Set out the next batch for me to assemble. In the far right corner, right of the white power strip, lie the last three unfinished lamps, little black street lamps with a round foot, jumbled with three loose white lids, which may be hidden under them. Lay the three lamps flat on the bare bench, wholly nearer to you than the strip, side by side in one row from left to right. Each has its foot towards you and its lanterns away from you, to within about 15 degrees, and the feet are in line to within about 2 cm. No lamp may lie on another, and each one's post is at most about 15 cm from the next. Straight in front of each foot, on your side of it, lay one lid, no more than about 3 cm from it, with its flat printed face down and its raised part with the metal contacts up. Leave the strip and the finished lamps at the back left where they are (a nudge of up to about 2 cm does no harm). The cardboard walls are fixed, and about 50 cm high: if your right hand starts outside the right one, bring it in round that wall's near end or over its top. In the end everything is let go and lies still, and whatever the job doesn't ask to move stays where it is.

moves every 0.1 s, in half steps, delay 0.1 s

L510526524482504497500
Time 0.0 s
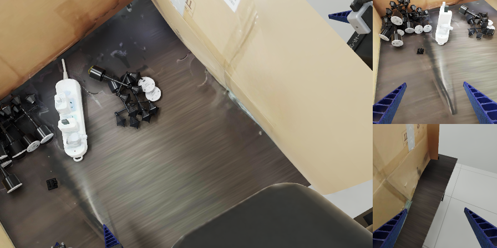C577 R563697342434556550560499580103e633615259 L442731244473558577594497535103e485671135

L520552548463508494500
L532552591453518494500
L540554611443524494500e395628693
L545532634443534502495e371598734
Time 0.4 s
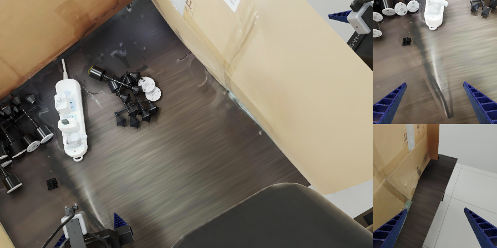C577 R563697342434556550560499580103e633615259 L447743253481580557596502528103e480686154

L543510645445544508495e388550758
L544478647456550514483e417498745
L540462638464556516486
L534452626472562519480
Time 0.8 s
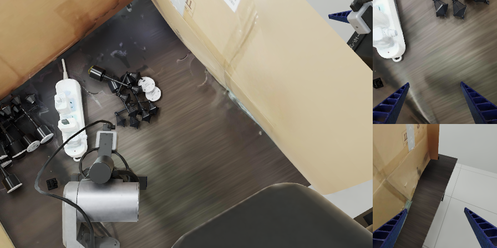C577 R563697342434556550560499580103e633615259 L456744280490595529599513493089e460694200

L530446621478566521486
L521452610481566523481e474402635
L517458602483566525487e483394619
L499468592487568530482
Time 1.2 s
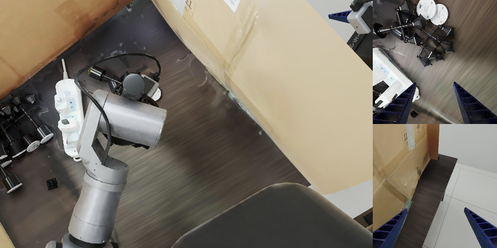C577 R563697342434556550560499580103e633615259 L463734304487597519581521445065e455679232

Re500500500 L499484550493538517488e505444549
Re500500500 L500496510497508505493e491474516
L494492533495528514500
Re500500500 L500492534496528512489e509460528
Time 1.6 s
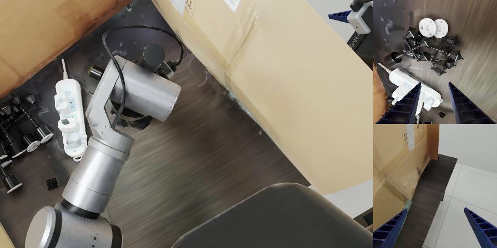C577 R563697342434556550560499580103e633615259 L463731314481597518560526424050e455667243

Re500500500 L502494514499508504489e499472516
L492496526497530515493
Re500500500 L495494528498530513500e507472517
Re500500500 L502496511499508504500e499478512
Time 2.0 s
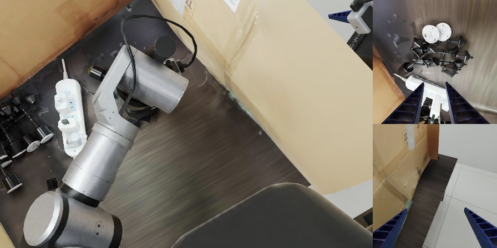C577 R563697342434556550560499580103e633615259 L463730320478595520542528414039e456661247

Re500500500 L494498501e491486506
Re500500500 L496498502e492488504
L495496528499530512500
L488492545498558523493
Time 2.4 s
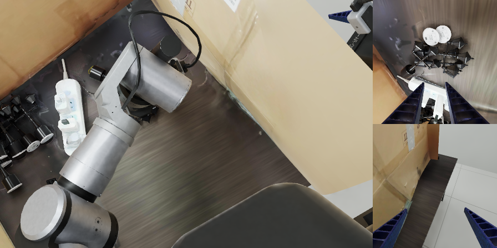C577 R563697342434556550560499580103e633615259 L463730321476595521536529411039e456657248

L491490545501566527493
L485490529504566525500
L477490516506566523500e424480483
L478494497503556517500e418470482
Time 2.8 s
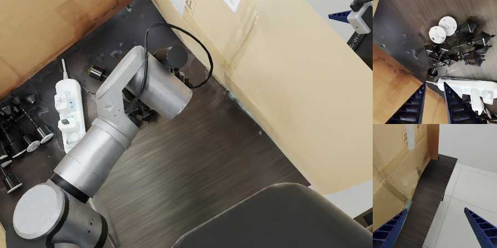C577 R563697342434556550560499580103e633615259 L460728329473590535486532406033e452655248

L479486488502546514500
L492492490503524507500
L501502496500506503500
L503504500
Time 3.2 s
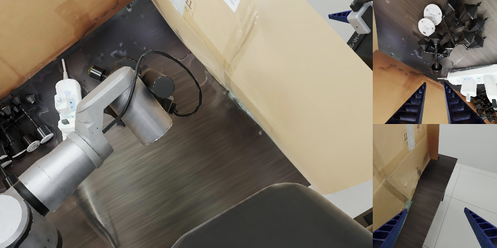C577 R563697342434556550560499580103e633615259 L457726328476587543460532414033e440652245

L502502501
L500500500
hold
hold
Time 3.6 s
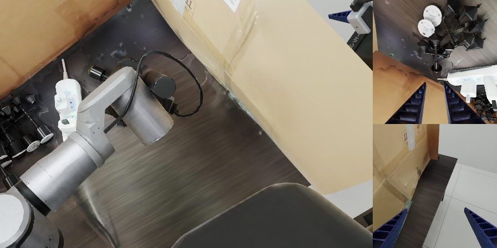C577 R563697342434556550560499580103e633615259 L457726328476587543460531414033e441653245

L489530512507496505491
L478562524516492509491
L475584522513492509495
L473580525510494510500e549526510
L477558523507496505500e544508514
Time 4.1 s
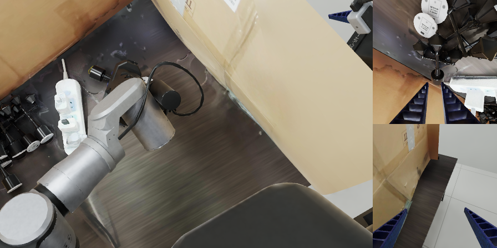C577 R563697342434556550560499580103e633615259 L454738333470581550462538416025e446658245

L479534520
L485518514
L493514507
L496510502499498502476
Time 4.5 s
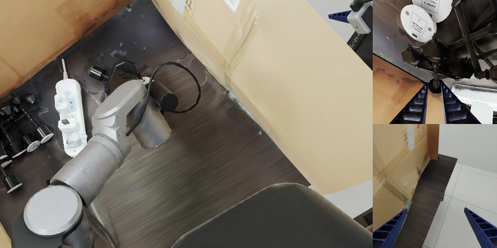C577 R563697342434556550560499580103e633615259 L450744337468579552462539416025e452659246

L498506499500498500476e508494506
L501502498498500499489e501492506
L500500500500502500493
L500500500500500500493
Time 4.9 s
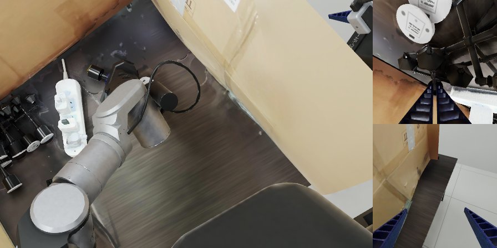C577 R563697342434556550560499580103e633615259 L450745337468580551462539416008e453659247

L498502499500500500493
L498482499
L500460500
L500432503
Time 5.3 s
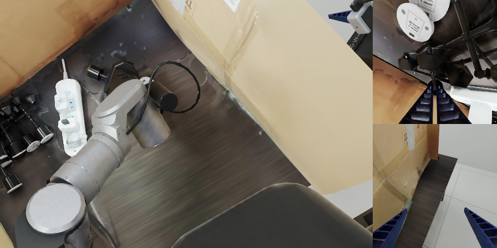C577 R563697342434556550560499580103e633615259 L450743336467580551462538416008e452657247

L503420502
L504448505e480458508
L505482503e497478508
hold
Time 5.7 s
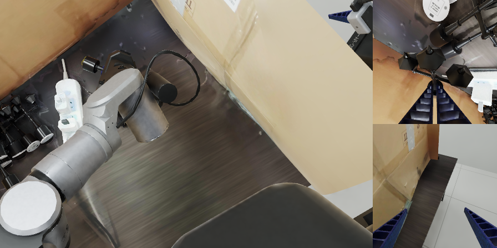C577 R563697342434556550560499580103e633615259 L450732337468580551463539416008e446650248

hold
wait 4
L514482480496480495493
L527464458491462491493
L553466442489448485493
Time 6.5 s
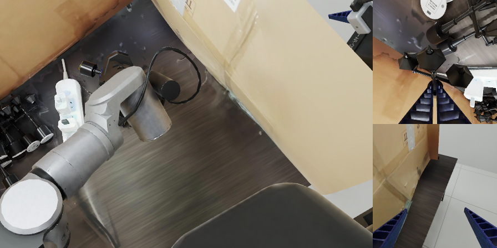C577 R563697342434556550560499580103e633615259 L450730333464581545473537411008e448649249

L554480426488436479493
L555492421487432476493
L550498421488432475493
L550508418489432473493
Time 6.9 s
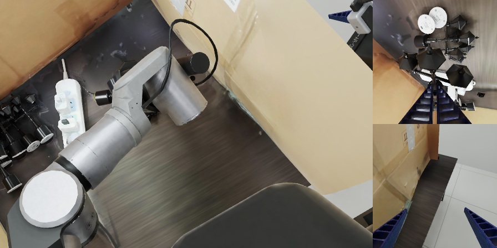C577 R563697342434556550560499580103e633615259 L461726317462590520522529407007e456647252

L548516414489432473493
L549524412489432473493
L552526415491432474493
L550526421490430479493e478514490
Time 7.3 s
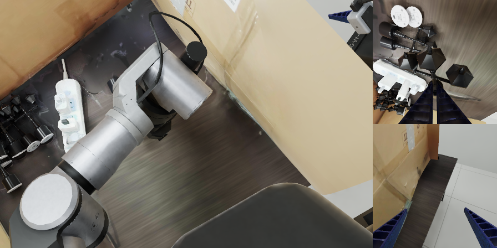C577 R563697342434556550560499580103e633615259 L471729300476597497570515430007e456650251

L554526426488430482493e481510492
L549522437488430489493
L555522438485430490493
L563522441481430489493
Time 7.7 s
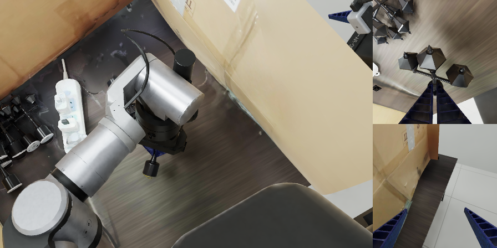C577 R563697342434556550560499580103e633615259 L482734285493598481597502476007e453654249

L568524445479430488493
L563532451479434488493e494522488
L560540456480438486493e487522484
L532548471486456495493
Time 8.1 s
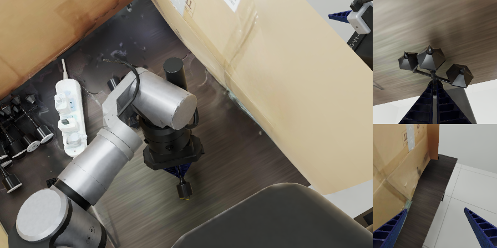C577 R563697342434556550560499580103e633615259 L496739275515594469596494527007e453660246

L523552477489470495493
L516540487493484495493
L507530493497492498493
L505518496
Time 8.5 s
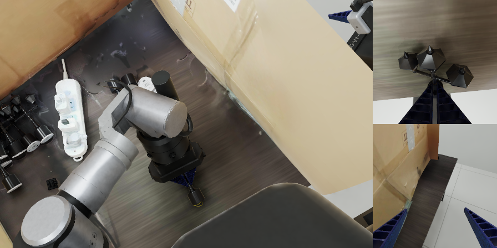C577 R563697342434556550560499580103e633615259 L500748271524591467589493545008e453665243

L503514495
L502510497500502500517
L502510497500500500517e499492504
L502504497500500500513e497492505
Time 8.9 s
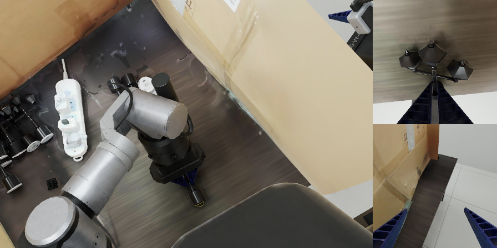C577 R563697342434556550560499580103e633615259 L501750271525591467589493546016e454665243

L494502501
hold
hold
L494480508500496500500
L490460515499492502500
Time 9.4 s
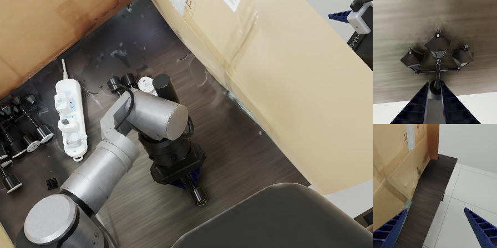C577 R563697342434556550560499580103e633615259 L500750271524591467588493546023e452664244

L482448533500470503500
L478448546501448506500
L473464549500436507500
L481478548498432506500
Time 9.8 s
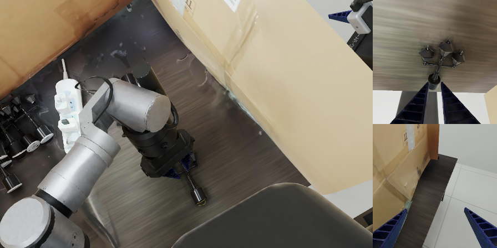C577 R563697342434556550560499580103e633615259 L496740278529592474572497569023e445661243

L479490544497430508500
L476494544497430508500
L479496544495430507500
L476496544494430505500
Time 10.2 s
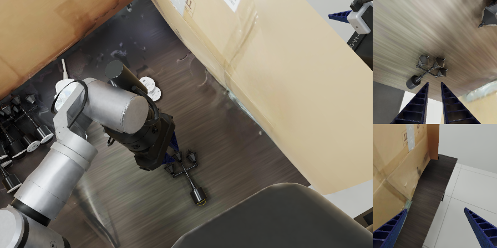C577 R563697342434556550560499580103e633615259 L491738288533594488526503596023e438660240

L478494546494430505500
L474492548494430505500
L474490548495432504500
L471488548494430505500
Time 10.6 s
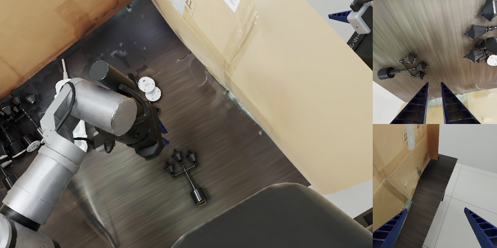C577 R563697342434556550560499580103e633615259 L486736298531595501473508596023e435660238

L474488545492430504500e502510497
L475486546495430504500e507510497
L480492540496428499500
L478492538496430499500
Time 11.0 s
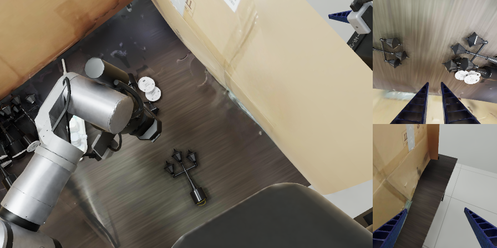C577 R563697342434556550560499580103e633615259 L479734308524596512427510568023e435660238

L479496534494432498500
L479496534496430499500
L477498533497428500500
L479498530496430499500
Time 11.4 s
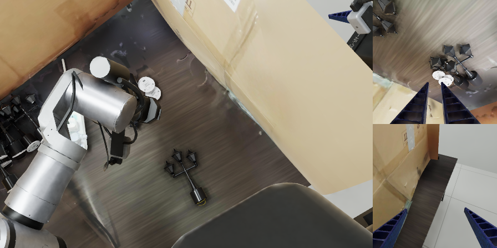C577 R563697342434556550560499580103e633615259 L473734315516597519403512520023e437661238

L480500525497432498500
L479502527498432499500e532514510
L483504520498442499500e535514510
L490508510497450498500
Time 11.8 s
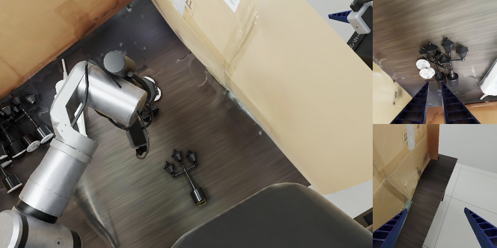C577 R563697342434556550560499580103e633615259 L469733321505597523405513470023e442662241

L492506504498474499500
hold
hold
hold
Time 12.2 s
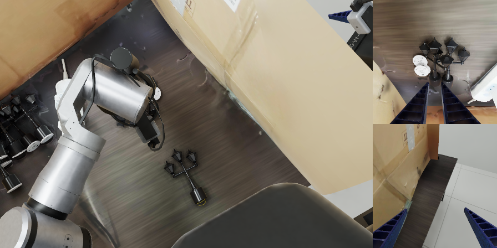C577 R563697342434556550560499580103e633615259 L467734322502597523412513455023e445663242

L501526506500500507500
L502552511502502514500
L506560509502502514500
L500556507500500510500
L498544503
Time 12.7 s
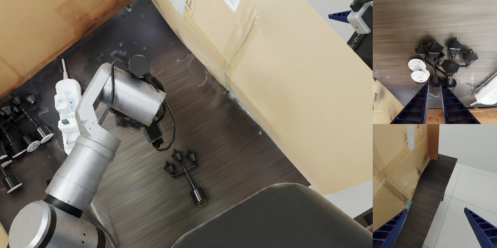C577 R563697342434556550560499580103e633615259 L468743324495597525411507456023e451664243

L495530504
L497518505
L500514503
L502506501500500500477
